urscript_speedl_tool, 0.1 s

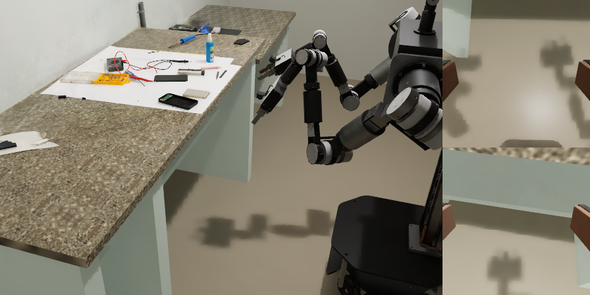R 182 780 1944, -83 55 12, 15 0 99, 74. L 138 788 1544, -49 86 16, 30 0 96, 74. Base. Camera 778, 0 51 86, 100 0 0

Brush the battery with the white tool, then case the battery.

speedl(in_tool([0.156, -0.155, -0.062, 0.03, 0.08, -0.06]), a=5) # right
rq_move(0) # right
speedl(in_tool([0.067, 0.207, -0.168, -0.05, -0.10, 0.03]), a=5) # left
rq_move(0) # left
set_base([0.000, 0.000, 0.00])
